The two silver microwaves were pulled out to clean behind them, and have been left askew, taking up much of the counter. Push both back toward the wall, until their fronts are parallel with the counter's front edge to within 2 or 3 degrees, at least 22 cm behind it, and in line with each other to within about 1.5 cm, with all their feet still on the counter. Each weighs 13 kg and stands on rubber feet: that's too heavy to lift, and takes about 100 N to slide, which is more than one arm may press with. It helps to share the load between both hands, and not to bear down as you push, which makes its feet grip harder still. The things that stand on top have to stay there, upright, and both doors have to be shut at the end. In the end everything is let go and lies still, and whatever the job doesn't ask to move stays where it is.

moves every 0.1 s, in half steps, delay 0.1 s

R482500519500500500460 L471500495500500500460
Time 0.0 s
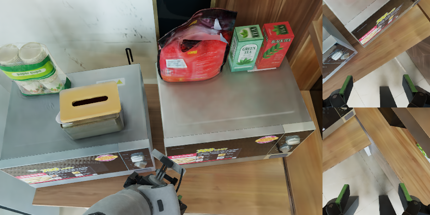C561 R585680237526587542584501446085e522638100 L497683294525588540584501445085e430638160

R463500537500500500460 L440500489500500500460
R452500552500500500460 L421500484500500500460
R440496563501500502460 L403498478501500502460
R437494568502502503460 L396498473501500502460
R440492569501502504460 L402498471501502502460
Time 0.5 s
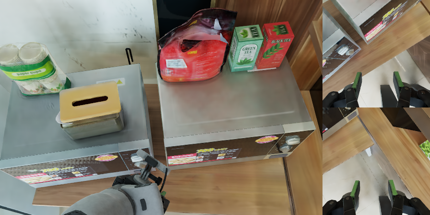C561 R579680242527587542585499447047e523635102 L488683293525588540584500446052e429641156

R438494570501502504460 L402500471503502500460
R438494570501502504468 L405502471503502500461
R441494567501500504477 L411502472501502502469
R454494552501500504487 L434502476501502502478
R462494546 L444502478501502502487
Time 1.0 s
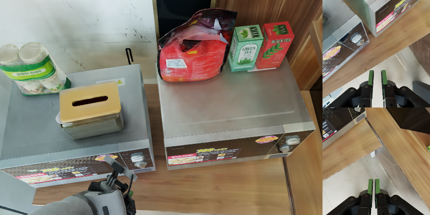C561 R569680252527587542585499447001e524629108 L471682290526588540584500446008e430650149

R466492540 L451502480500502503495
R466492537 L452504482
R468492533 L456502484
R473494530 L460500486
R476494527 L463500486
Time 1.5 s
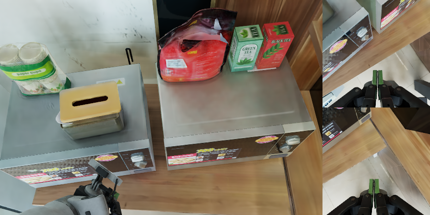C561 R564680257527587541585499447000e525626113 L464683289526588540584500446000e431654146

R479494525 L466498486
R480494523 L466498486
R480492523 L467496488
R483492521 L470494488
R488492517 L476494489e491518495
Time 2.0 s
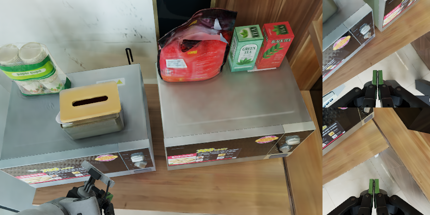C561 R562680260526587541585499447000e525625115 L460684288526588540584500446000e432655145

R493494513 L481494489e489516496
R493494511 L484494490
R495494509 L488492489
R496494508 L490492490
R499496506 L492492493
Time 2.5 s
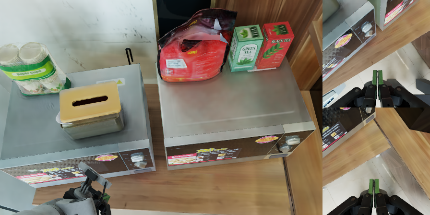C561 R560680261526587542585500447000e525624116 L458684287525588540584501446000e432656145

R500498503 L496494495
hold
L504498499
L504500502
L504500502
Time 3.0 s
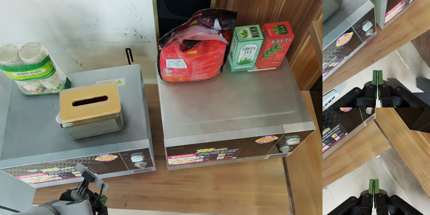C561 R560680262526587542584501446000e525624117 L457683286525588540584501446000e431657144

hold
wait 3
L496504501499496498500e506496501
L488514502493490498500e515484503
L474528503482478494500e532464508
L458546503471462490500e551436516
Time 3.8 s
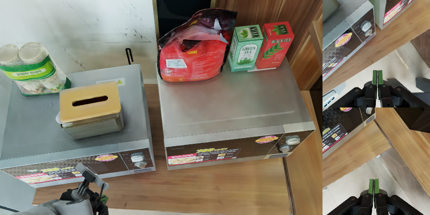C561 R560680262526587542584501446000e525624117 L457683286526588539584500446000e431656145

L438566503459448487500e574408528
L423582500449434484500e595382545
L410594493440420479500e608362567
L402604483433408474500e614350591
L396614473428398471500e611346619
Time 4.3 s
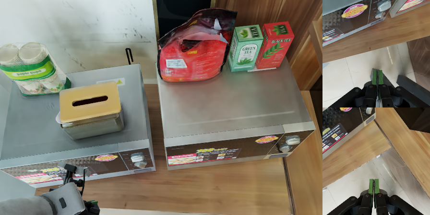C561 R560680262526587542584501446000e525624117 L446695285523594525596482479000e440645150

L392620461424390469500e600346648
L391626447420384467500e582354673
L394628431417380467500e558366694
L398630418416376465500e532384710
L407628406416374465500e504404717
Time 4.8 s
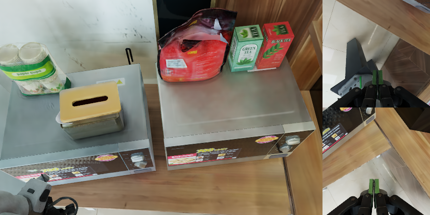C561 R560680262526587542584501446000e525624117 L427717274532595500580473554000e455623170

L419626396417374464500e477426718
L431620389420378464500e451450711
L446614384423382464500e429472696
L460606386426390465500e411492677
L475596392431398465500e398508654
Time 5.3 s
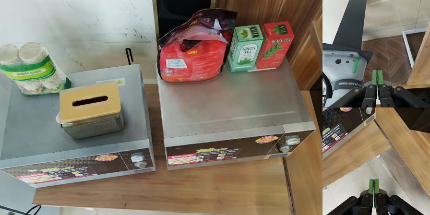C561 R560680262526587542584501446000e525624117 L414739252556582488515504599000e453612201

L487586400438408468500e394520631
L495574414445418470500e397528605
L501560430454432475500e409532581
L503546449465444479500e423530561
L503532469478460485500e446524541
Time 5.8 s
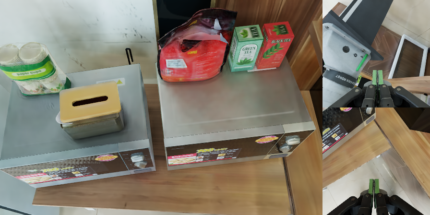C561 R560680262526587542584501446000e525624117 L412753233573568493471541586000e438614220

L503520488487472490500e465516523
L501510502495482494500
L502504509499486496500
L503502513502488496500
L504502512503488498500
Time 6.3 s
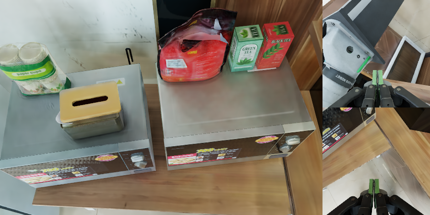C561 R560680262526587542584501446000e525624117 L412755228576564494464549579000e432616225

L504504512503488498500
L505504506502490499500
L505504503502494499500
L504502502
L504502502
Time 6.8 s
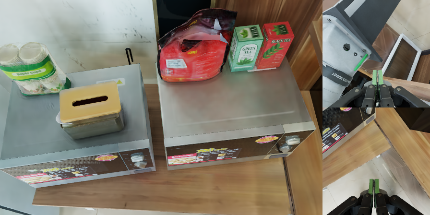C561 R560680262526587542584501446000e525624117 L412756230577564499461549578000e432616225

hold
hold
L501502502499498498500e497502502
L501508507495488497500e485508507
L497518515487472493500e467516516
L493530526479456486500e443530522
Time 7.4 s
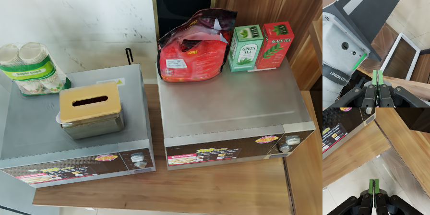C561 R560680262526587542584501446000e525624116 L412756231578563501458550576000e430617225

L486544537473442478500e415546525
L480558552469430468500e388564520
L477570570468420457500e367582507
L470580588470412447500e354600487
L463580607476406438500e348616460
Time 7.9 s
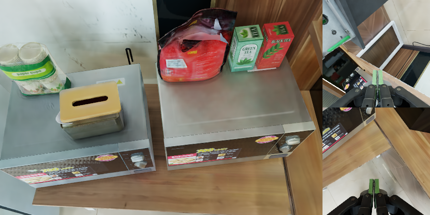C561 R560680262526587542584501446000e525624116 L412764242581552526442568544000e417625226

L449574622484404428500e352628434
L431558635493404421500e365636408
L408536641503406418500e383640386
L383514635512412419500e406638373
L364492619520420423500e431630369
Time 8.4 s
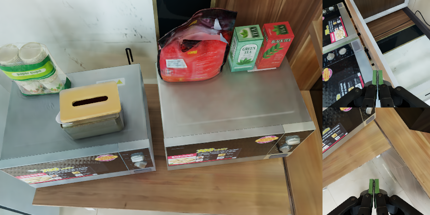C561 R560680262526587542584501446000e525624116 L402773267566521572464593506000e395644213

L356476595525428429500e453620374
L360468568528440439500e470606389
L380470545525454452500e483586411
L415480525518470465500e490564439
L453494512511486478500e492540468
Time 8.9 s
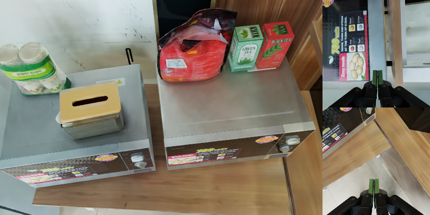C561 R560680262526587542584501446000e525624116 L377767283530487594498599514000e387662193

L484504505504496489500
L498510504499500493500
L504510502498502494500
L506510501496502495500
L506510501
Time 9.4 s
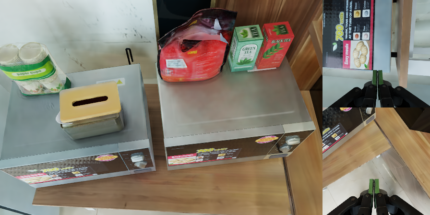C561 R560680262526587542584501446000e525624116 L373765284524482595503598518000e387666188

L507510499
L506510501
L506510501
L504510499
L504508499
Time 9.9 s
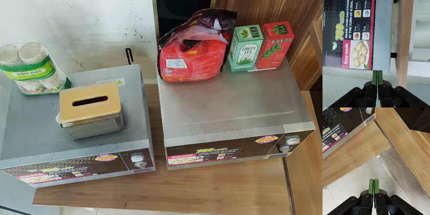C561 R560680262526587542584501446000e525624116 L373766284524482595505598518000e387666189

L503506500
L501504502
hold
hold
hold
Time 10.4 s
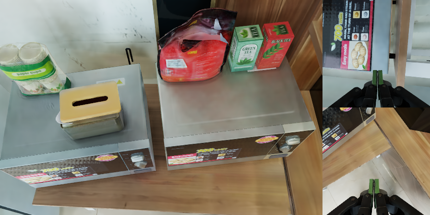C561 R560680262526587542584501446000e525624116 L373767285525482595505598517000e386666189

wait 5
L501460520509500498500
L500422541516498497500
L501384558523496494500
L503360564527496492500
L506352562528496490500e520436525
L507350556527496492500e522432528
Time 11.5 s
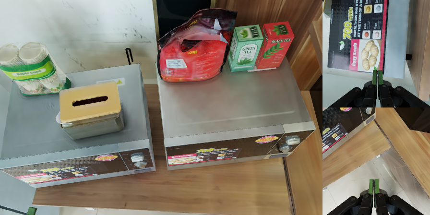C561 R560680262526587542584501446000e525624116 L372754294524472593506596527000e387663191

L507354556525496493500
L509356562522498492500
L508376555519500495500
L508398545515500496500
L508432522509500495500
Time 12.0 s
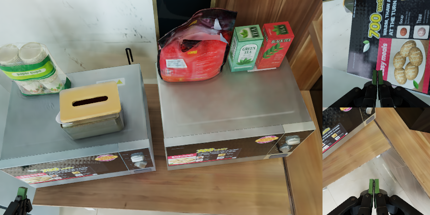C561 R560680262526587542584501446000e525624116 L372731306521458588508591541000e389656196

L505458506505500496500
L503474495
L501478492
L501480492
L501480492
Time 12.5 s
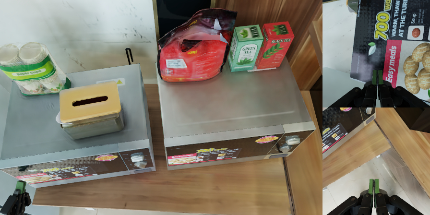C561 R560680262526587542584501446000e525624116 L373726309522456587509590543000e390653197

L501482492
L501486492
L499492493
L498496494
hold
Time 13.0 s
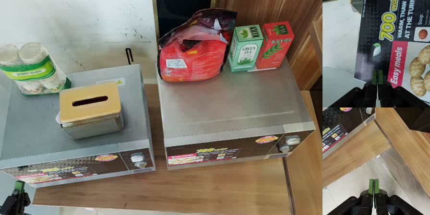C561 R560680262526587542584501446000e525624116 L373724308521455587510589544000e391651197

hold
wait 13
R495498507e504496505
R478496527501492494500e518484516
R451494557501482489500e539468536
R414492594505472483500e561452564
